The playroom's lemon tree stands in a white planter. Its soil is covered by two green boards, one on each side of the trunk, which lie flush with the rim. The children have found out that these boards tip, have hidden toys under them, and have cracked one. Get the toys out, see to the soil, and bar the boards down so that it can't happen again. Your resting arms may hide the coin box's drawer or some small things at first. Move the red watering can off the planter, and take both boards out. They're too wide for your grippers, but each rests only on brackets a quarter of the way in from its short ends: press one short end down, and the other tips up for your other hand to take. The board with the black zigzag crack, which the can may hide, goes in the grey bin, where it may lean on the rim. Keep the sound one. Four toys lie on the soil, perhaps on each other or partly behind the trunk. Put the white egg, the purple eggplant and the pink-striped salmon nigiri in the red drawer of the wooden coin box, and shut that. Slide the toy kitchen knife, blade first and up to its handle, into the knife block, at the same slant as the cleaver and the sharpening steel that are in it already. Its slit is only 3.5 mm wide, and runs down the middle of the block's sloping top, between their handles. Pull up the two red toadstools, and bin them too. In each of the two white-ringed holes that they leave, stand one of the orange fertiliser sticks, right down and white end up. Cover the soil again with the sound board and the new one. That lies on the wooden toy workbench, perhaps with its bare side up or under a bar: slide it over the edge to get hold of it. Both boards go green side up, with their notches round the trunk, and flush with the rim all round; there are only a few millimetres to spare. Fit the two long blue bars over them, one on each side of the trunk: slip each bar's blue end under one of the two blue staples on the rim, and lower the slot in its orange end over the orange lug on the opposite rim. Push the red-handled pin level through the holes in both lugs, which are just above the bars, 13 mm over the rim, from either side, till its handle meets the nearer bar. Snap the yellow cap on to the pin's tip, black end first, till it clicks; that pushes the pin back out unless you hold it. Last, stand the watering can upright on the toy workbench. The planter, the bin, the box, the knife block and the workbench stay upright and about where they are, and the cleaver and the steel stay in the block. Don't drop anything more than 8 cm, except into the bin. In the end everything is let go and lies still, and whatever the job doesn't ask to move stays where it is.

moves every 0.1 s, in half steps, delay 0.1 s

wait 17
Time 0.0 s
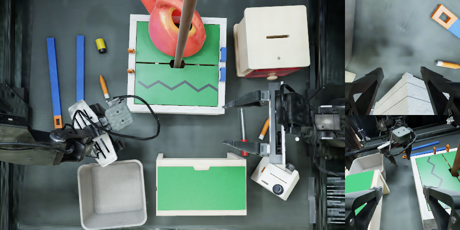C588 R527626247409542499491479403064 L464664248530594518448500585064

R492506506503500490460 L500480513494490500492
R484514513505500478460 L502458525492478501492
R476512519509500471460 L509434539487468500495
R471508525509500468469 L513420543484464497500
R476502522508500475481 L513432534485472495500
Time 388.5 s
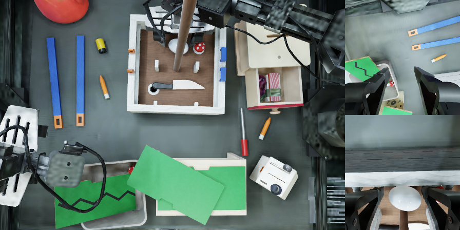C588 R503661300499599487400500508060 L437625237501600499516501599042

hold
R500502500500498500495
R500502500500498500495
R500502500500498500490
R500500500500498500490
R500500500500498500490
R500500500500498500490
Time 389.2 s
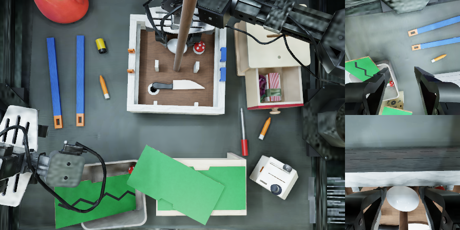C588 R503661300499599487400500507050 L437625237501600499516501599042

R500500500500498500495
R500500500500500500495
R500500500500500500495
R500500500500500500505
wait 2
R497496500500500500490
R496492499
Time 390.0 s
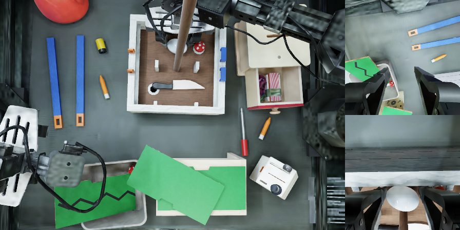C588 R503661300499599487400500507050 L437625237501600499516501599042

R494486500
R493478502
R492474506
R493476508
R493476508
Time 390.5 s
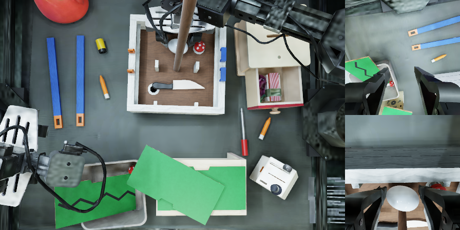C588 R504660299501599486400501506050 L437625237501600499516501599042

R493474508
R495474509
R492472509
R495470512
R495470512
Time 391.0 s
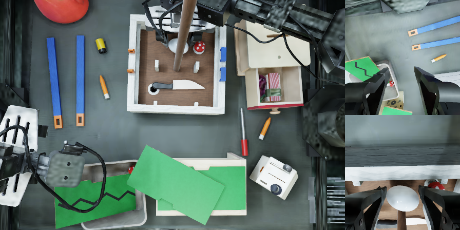C588 R504659299501599485400502506050 L437625237501600499516501599042

R495474512
R492474509503500505490
R494474510503500505490
R494474510503500505490
R494476510503500505490
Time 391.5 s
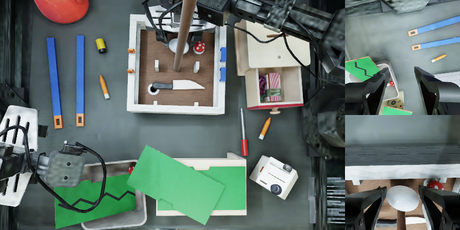C588 R504658299502599485400503506050 L437625237501600499516501599042

R492476512505502507490
R492476512505502507490
R494476510503500505490
R494476510503500505490
R492476509503500505490
R494476510503500505490
R494474510503500505490
R492476509503502505490
R492474509505500507490
R492474512505500507490
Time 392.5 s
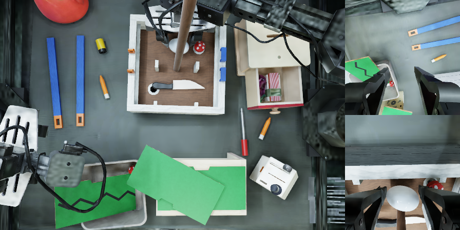C588 R504658299502599485400503506050 L437625237501600499516501599042

R492476509505500507490
R494434513503502505490
R494392516503502505490
R497376519505500507490
R506382521505502507490
R535410517509504505490
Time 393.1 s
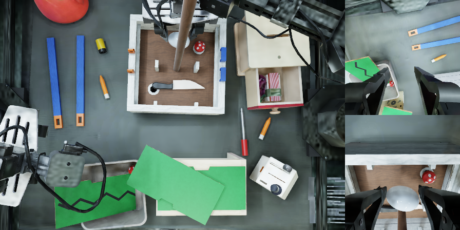C588 R504646299502599485400503504050 L437625237501600499516501599042

R561432512512504505490
R555456510509502505490
R560476507509502505490
R572486501510502503490
R561488502509502502490
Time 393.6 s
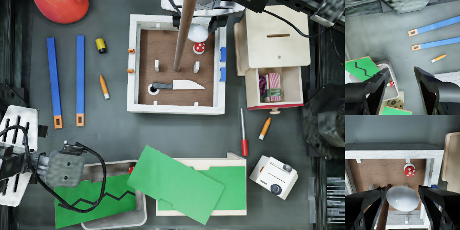C588 R515637300501600490400501505050 L437625237501600499516501599042

R560488504509502502490
R564492502509502502490
R564490502509500502490
R560492504507500501490
R550494503507502501490
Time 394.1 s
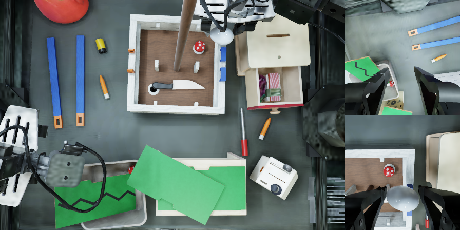C588 R528637299500600495400501506050 L437625237501600499516501599042

R541494504507502501490
R534494506
R530494505
R526496507
R522496505504502501490
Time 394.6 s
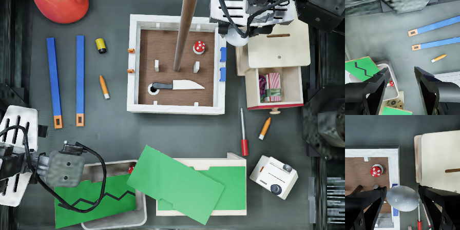C588 R535636298501600498400501506050 L437625237501600499516501599042

R520496507
R518496507
R518496507
R516496506
R516496506504500501490
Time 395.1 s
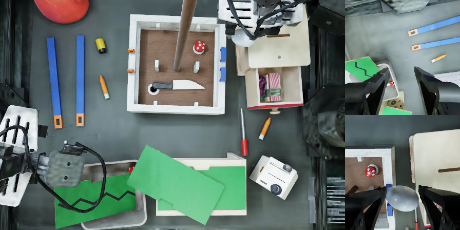C588 R539636298500600499400501506050 L437625237501600499516501599042

R516498506
R510498506
R508498507
R505496507
R503496508
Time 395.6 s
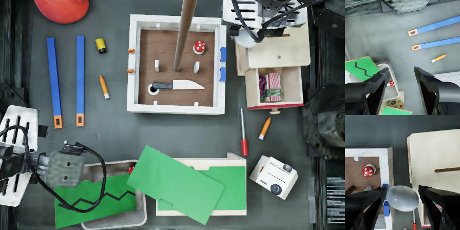C588 R540636297500600500400500506050 L437625237501600499516501599042

R503496508
R503496508
R503496508
R503496508
R502496507
R502498504
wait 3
R521506479500498497490
R542512460500496494490
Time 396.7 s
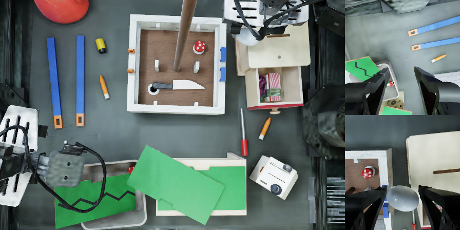C588 R541636298500600501400500506050 L437625237501600499516501599042

R538512462
R539510454500496494490
R548510447500494494490
R543508450500496494490
R542508451500496494490
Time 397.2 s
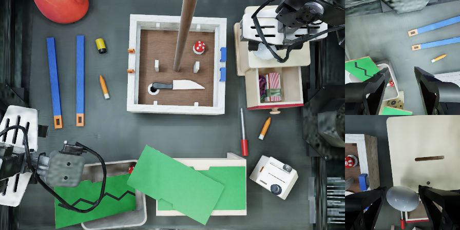C588 R551637290503600501400503503050 L437625237501600499516501599042

R544510451499496492490
R544508451499496492490
R541510456498496493490
R534510463498496493490
R529510467498496493490
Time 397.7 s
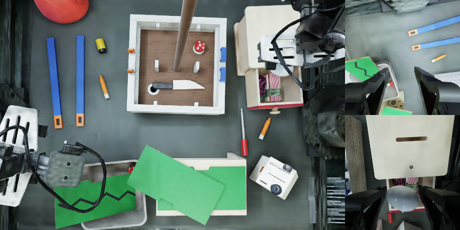C588 R560637281506600502400506500050 L437625237501600499516501599042

R525508471498498493490
R522510474498498493490
R517510480498498493490
R513512482
R510514485
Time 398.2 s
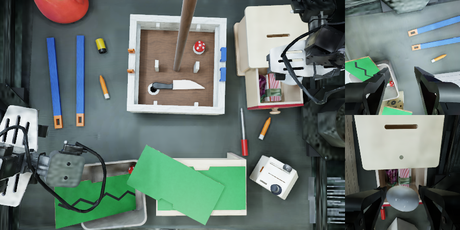C588 R565637277508600502400508498050 L437625237501600499516501599042

R509516487
R506516490
R505518491
R502520491
R502520494
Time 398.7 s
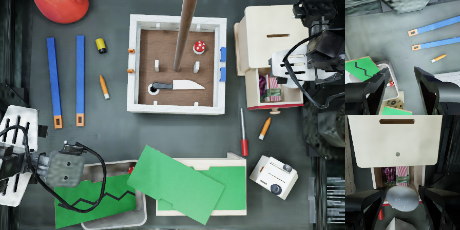C588 R566639275509600502400509498050 L437625237501600499516501599042

R502516494
R502514494
R502512494
R500510494
R501510496
R501510496
R501510496
R501510496
R501510496
R501508496
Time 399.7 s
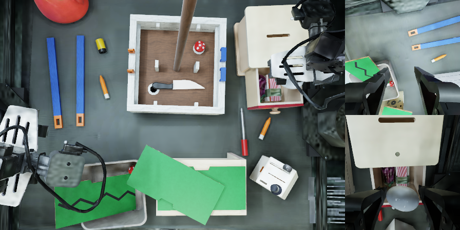C588 R566640275509600502400509498050 L437625237501600499516501599042

R501506496
R500504497
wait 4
R498516499
R497530497
R498538499
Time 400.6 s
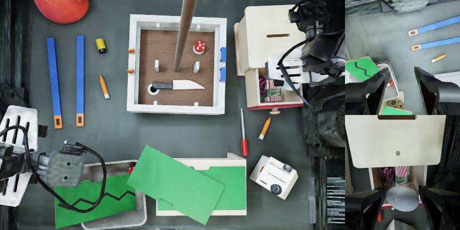C588 R566643274510599501401510498050 L437625237501600499516501599042

R498542499
R502542501
R502538501
R503532500
R502528501
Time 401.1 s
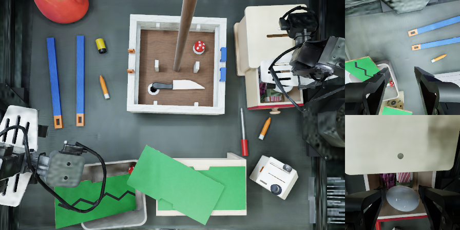C588 R566651274510599501401510498050 L437625237501600499516501599042

R503522500
R502520501
R502518501
R502514501
R503512500
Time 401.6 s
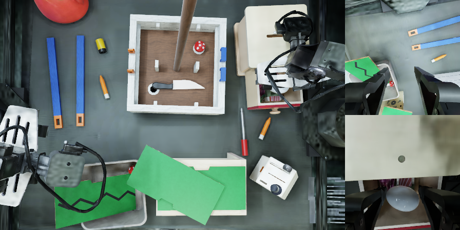C588 R566656274510599501401510498050 L437625237501600499516501599042

R504512501
R503514500
R503514503
R503508503
R503504503
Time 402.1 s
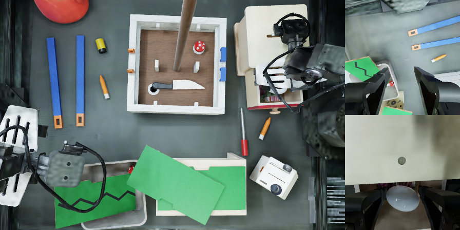C588 R566658274510599501401510498050 L437625237501600499516501599042

hold
hold
hold
R503500500500500500514
R502500501500500500507
hold
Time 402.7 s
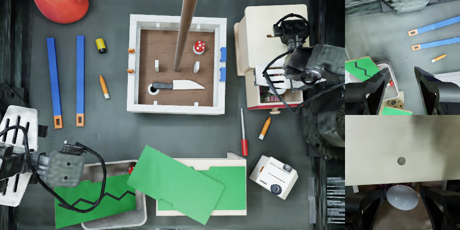C588 R566659274510599501401510498056 L437625237501600499516501599042

hold
hold
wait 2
R500478500
R500456500
R497436500
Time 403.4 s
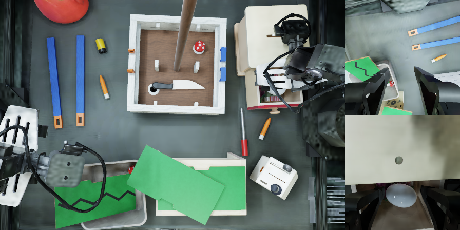C588 R567658274511599501401511498057 L437625237501600499516501599042

R492428503
R491426498
R491426492505500504500
R489446464515498507500
R490468438524498512500
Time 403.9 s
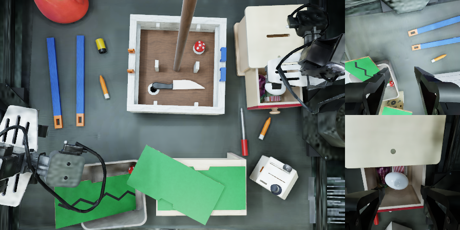C588 R568644273511599502401511500057 L437625237501600499516501599042

R490484438522494511500
R497498439519494508500
R500504445520496507500
R499504446520494507500
R499504455516494506500
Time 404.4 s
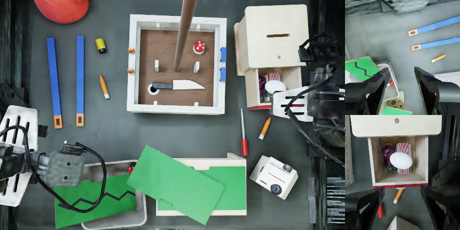C588 R566642259504598518400504500057 L437625237501600499516501599042

R501502472510496503500
R501502477509496502500
R500500479509498502500
R500502479509496502500
R502502483509498502500
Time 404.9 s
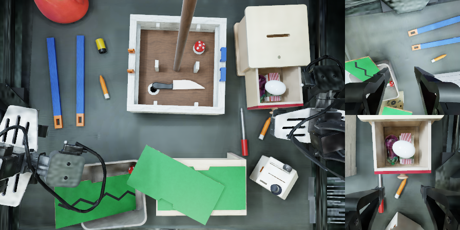C588 R566642252500597525400500499057 L437625237501600499516501599042

R503504484508498499500
R502502483508498499500
R502502483508498499500
R500502487506498500500
R501500493
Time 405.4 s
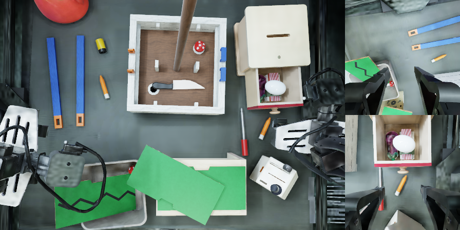C588 R566643249499595530400499498057 L437625237501600499516501599042

R500500497
hold
hold
R500496500503498500460
R500494500503498500460
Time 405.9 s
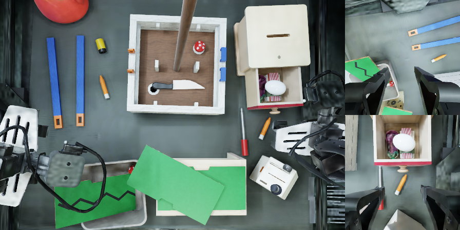C588 R566643248499595530400499498050 L437625237501600499516501599042

R498512499502498501464
R497530500500500500484
R498544499
R500550500
R502550501
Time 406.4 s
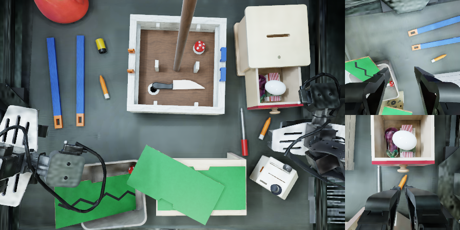C588 R566648248499595531400500498005 L437625237501600499516501599042

R500550500
R502550504
R502550507
R499534528
R501518548
